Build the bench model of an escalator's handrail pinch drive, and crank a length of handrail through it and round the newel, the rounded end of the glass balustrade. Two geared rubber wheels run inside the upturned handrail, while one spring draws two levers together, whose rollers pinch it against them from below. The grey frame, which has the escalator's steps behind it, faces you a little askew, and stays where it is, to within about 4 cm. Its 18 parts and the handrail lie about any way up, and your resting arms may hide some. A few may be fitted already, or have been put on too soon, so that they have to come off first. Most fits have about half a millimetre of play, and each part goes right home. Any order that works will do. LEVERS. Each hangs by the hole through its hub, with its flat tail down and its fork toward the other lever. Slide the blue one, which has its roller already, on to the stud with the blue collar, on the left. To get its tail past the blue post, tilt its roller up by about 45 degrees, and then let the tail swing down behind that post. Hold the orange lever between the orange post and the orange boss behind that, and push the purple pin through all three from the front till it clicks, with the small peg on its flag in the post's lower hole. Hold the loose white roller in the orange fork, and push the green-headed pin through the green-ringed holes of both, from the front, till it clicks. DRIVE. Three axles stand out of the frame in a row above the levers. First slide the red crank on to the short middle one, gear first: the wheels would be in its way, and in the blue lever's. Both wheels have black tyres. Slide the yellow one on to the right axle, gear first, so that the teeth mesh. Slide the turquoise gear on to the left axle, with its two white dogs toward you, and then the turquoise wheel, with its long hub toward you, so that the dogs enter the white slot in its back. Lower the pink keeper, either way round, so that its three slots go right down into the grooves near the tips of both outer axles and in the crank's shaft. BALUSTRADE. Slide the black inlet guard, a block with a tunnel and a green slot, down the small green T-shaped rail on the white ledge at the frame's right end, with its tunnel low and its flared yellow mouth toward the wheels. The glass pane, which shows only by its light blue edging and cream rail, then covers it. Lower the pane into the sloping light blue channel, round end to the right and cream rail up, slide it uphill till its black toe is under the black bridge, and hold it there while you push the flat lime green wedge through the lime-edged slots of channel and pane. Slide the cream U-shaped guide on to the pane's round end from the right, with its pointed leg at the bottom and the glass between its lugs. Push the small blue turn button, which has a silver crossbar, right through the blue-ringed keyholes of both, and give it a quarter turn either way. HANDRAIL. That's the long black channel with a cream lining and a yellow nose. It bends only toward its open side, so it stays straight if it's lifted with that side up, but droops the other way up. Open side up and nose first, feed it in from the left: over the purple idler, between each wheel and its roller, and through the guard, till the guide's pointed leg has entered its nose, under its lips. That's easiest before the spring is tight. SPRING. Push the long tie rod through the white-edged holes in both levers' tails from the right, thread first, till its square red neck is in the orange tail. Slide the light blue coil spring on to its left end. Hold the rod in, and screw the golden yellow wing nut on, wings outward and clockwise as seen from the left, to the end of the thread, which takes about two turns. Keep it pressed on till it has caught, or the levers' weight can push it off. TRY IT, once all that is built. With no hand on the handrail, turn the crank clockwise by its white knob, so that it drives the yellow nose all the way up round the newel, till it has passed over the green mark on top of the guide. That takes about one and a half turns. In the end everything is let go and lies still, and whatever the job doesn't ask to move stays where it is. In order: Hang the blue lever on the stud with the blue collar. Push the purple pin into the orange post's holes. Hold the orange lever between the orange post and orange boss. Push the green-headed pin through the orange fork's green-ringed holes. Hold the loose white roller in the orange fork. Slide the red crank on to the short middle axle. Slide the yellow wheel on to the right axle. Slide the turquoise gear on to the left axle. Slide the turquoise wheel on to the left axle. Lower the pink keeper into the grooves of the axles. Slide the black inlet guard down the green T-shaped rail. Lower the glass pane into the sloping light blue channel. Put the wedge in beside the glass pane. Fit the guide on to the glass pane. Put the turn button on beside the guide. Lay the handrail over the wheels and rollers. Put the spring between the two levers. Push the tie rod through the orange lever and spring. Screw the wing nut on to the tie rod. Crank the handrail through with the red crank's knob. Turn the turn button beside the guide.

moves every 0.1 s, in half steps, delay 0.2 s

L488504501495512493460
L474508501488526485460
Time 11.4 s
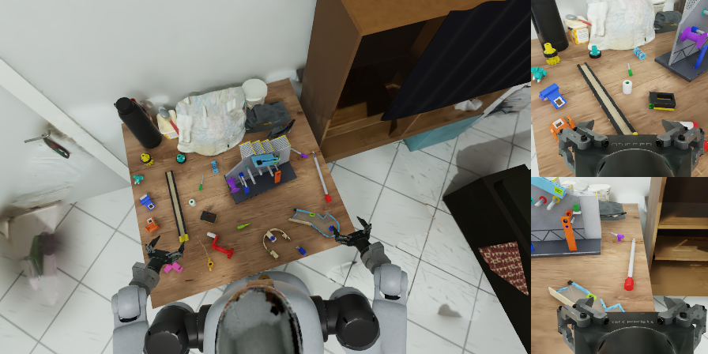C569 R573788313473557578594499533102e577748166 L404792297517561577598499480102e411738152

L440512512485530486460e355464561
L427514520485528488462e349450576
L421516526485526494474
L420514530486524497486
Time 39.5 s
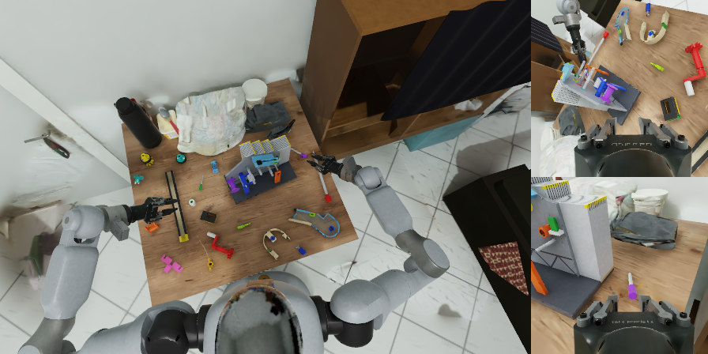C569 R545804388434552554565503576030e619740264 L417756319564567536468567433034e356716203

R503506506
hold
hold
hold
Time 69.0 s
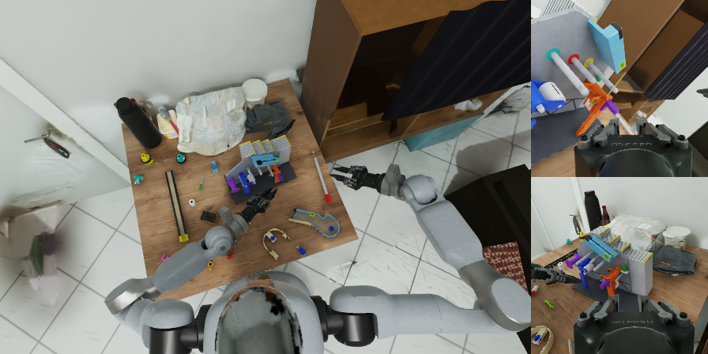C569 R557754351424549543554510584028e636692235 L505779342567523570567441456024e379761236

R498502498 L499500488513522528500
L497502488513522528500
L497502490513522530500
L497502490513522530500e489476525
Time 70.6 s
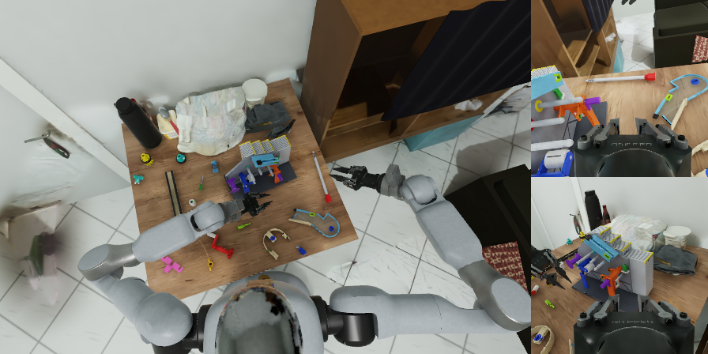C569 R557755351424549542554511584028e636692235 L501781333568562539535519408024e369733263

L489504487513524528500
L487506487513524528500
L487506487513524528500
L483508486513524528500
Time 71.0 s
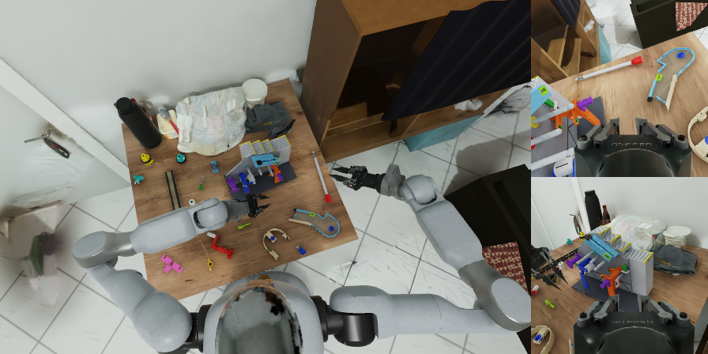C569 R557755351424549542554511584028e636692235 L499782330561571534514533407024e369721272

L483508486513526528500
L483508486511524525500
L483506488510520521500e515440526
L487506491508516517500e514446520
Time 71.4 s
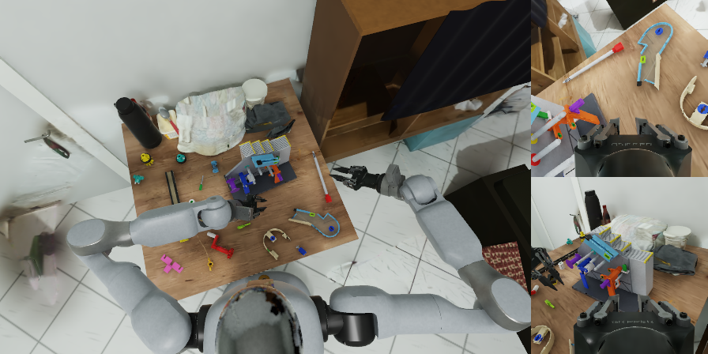C569 R557755351424549542554511584028e636692235 L496783327552579531490542410024e371707279

L489506493506514515500
L489506493505512513500
L488504495505512511500
L491504493505512511500e513460511
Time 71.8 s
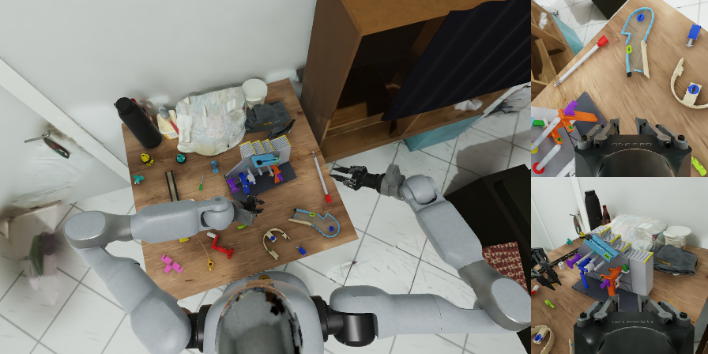C569 R557755351424549542554511584028e636692235 L494784326546583530475545414024e374698283

L491504493503510510500e515456512
L494502495501504506500
hold
hold
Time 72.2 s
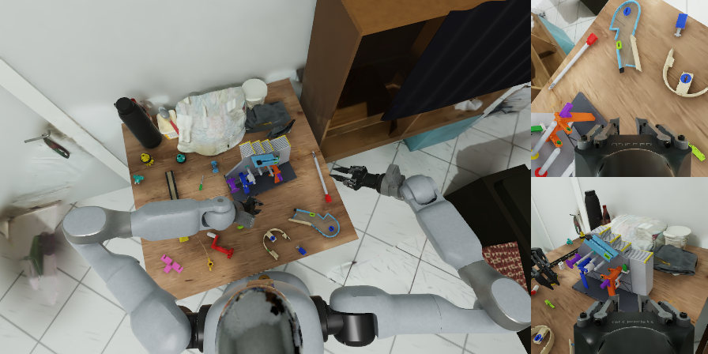C569 R557755351424549542554511584028e636692235 L492785325542586530465545418024e376692285

hold
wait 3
L488506495505512511500
L475510491510524521500
L467510490510528523500
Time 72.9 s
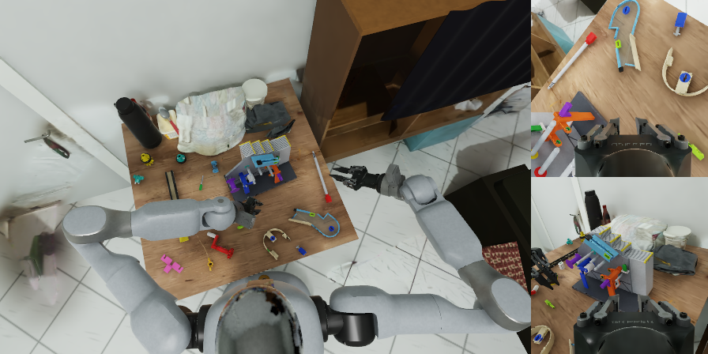C569 R557755351424550542554511584028e636692235 L491785324541586529464545419024e376690285

L465512492510528523500
L458514494509530525500e518446504
L456514493507530525500e518448502
L450516501508530523500
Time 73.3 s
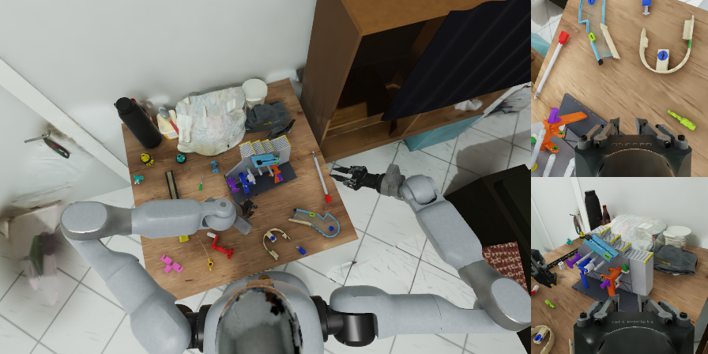C569 R557755351424550542554511584028e636692235 L485788322532590528441543431024e379683286

L447518502508530523500
L441518506506530523500
L441516510504532523500
L434518519504530523500
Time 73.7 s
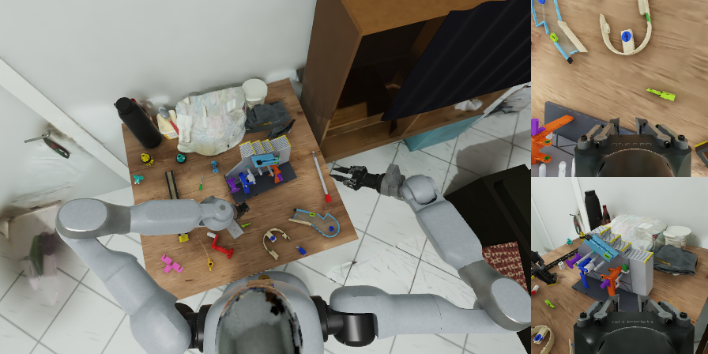C569 R557755351424550542554511584028e636692235 L475791322523594527421534449024e381674286

L433518525504530523500
L431518529502530520500e489496487
L430516533502530518500e485502486
L451512525501516512500
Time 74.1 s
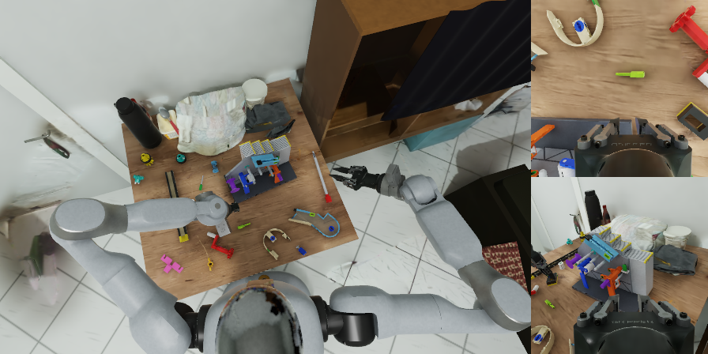C569 R557755351424550542554511584028e636692235 L462795325514596524407521470024e381670284

L453510527499516512500
L444512536501522514500
L441510540501518514500
L444510538499516512500
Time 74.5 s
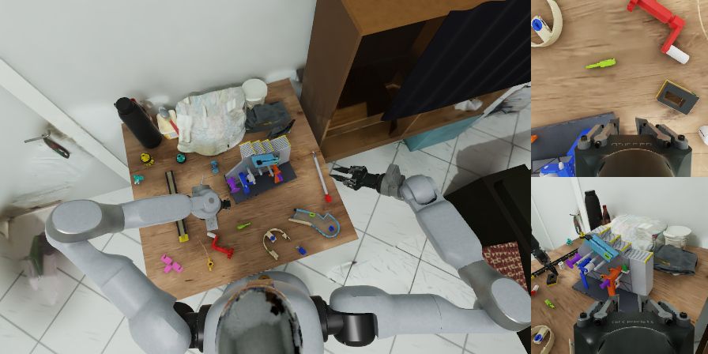C569 R557755351424550542554511584028e636692235 L450799330508597522401510489024e380669282

L443510546501518510500e488512495
L436512552501518512500e487518495
L460508532499510508500
L464504538500506504500
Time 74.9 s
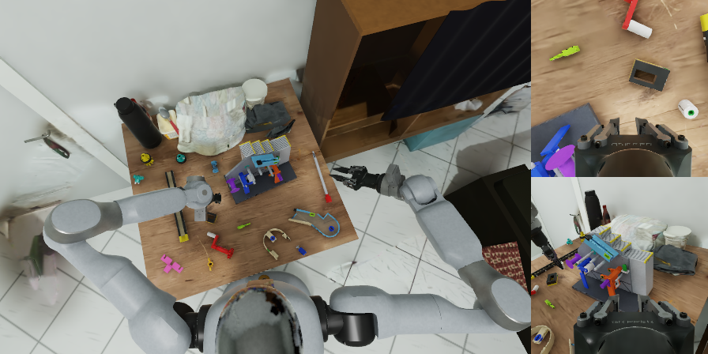C569 R557755351424550542554511584028e636692235 L440801337503598520400503501024e379669281

L455508545500508504500
L442512552501506506500
L458508536
L467508531
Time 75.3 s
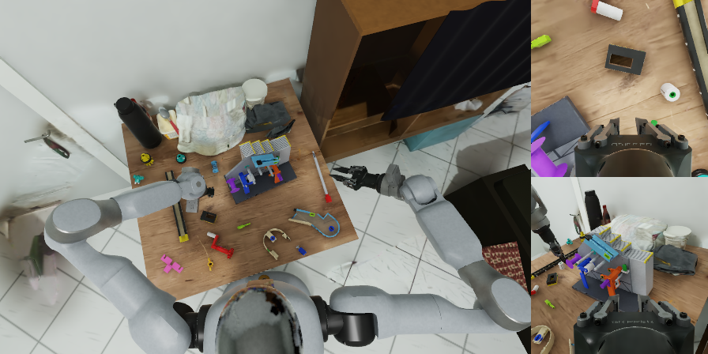C569 R557755351424550542554511584028e636692235 L432803344501598520400499508024e378671282

L471508531500502500500
L471508529
L475506526
L480506518
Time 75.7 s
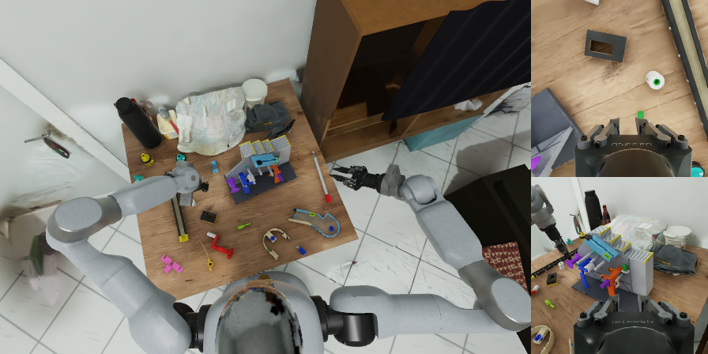C569 R557755351424550542554511584028e636692235 L425804351500598519400498510024e378673282

L482504514
L487504513e511490507
L489504513e515488510
L489500513
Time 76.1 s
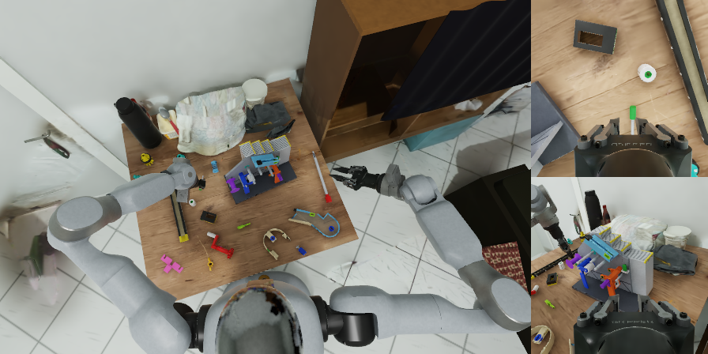C569 R557755351424550542554511584028e636692235 L423806353501598519400499509024e379673283

L487500513
L489500511
L491502507
L496502504e508494505
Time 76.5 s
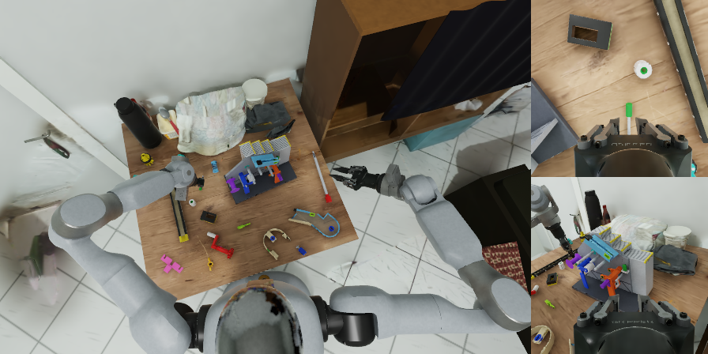C569 R557755351424550542554511584028e636692235 L421806355500598520400499509024e380672284

Le508494505
L498498504
L498496504
L498498502
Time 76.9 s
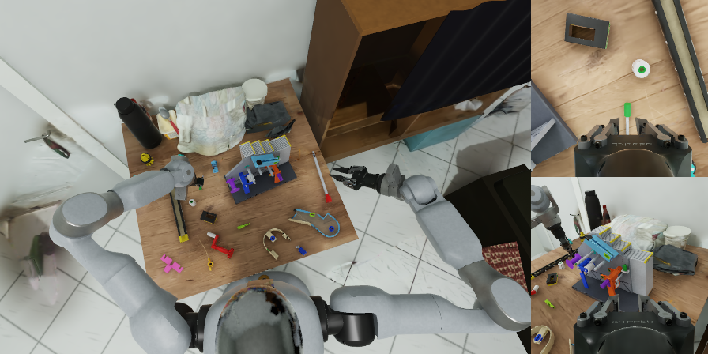C569 R557755351424550542554511584028e636692235 L421806356500598519400498509024e381672285

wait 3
L500516504
L499532508
L501536506
L502520504
L501516506
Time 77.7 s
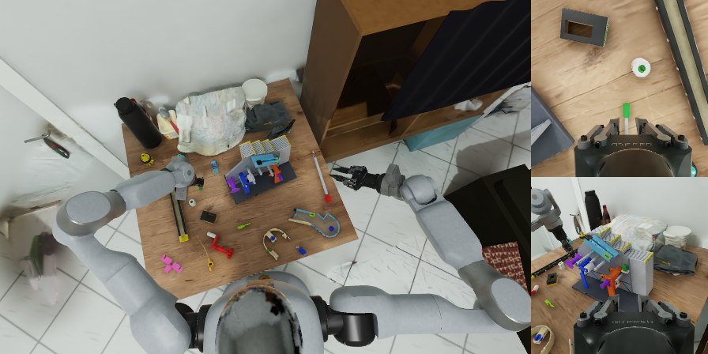C569 R557755351424550542554511584028e636692235 L420810356500598519400498509024e382673286

L503516506e515502514
L504518504e516500516
L500514502
L500514502
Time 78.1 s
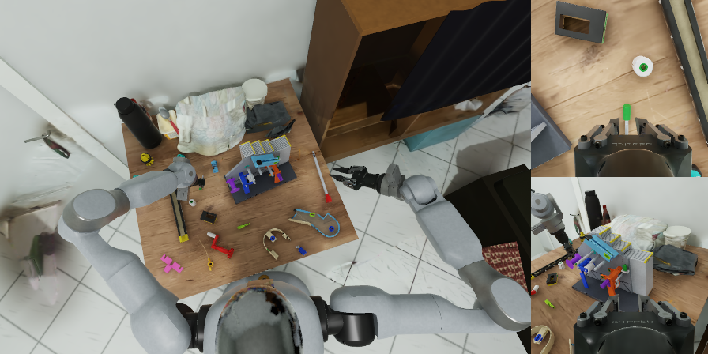C569 R557755351424550542554511584028e636692235 L420814358500598520400498509024e384675288

L500510500
L502510500
L502512502
L502512500
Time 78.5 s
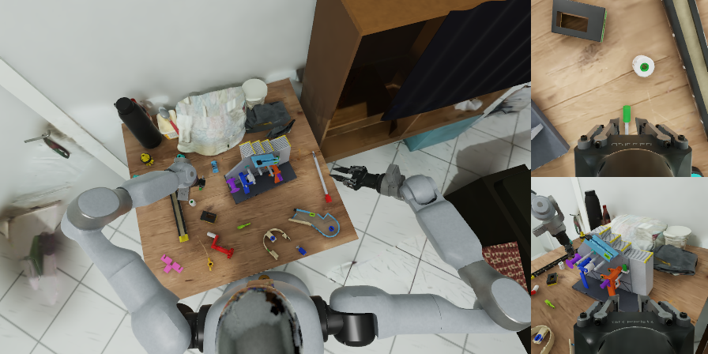C569 R557755351424550542554511584028e636692235 L420815358500598520400498509024e385676290

L502506500500500500475
L502502500500500500475
L502500500500500500485
L502500500500500500490
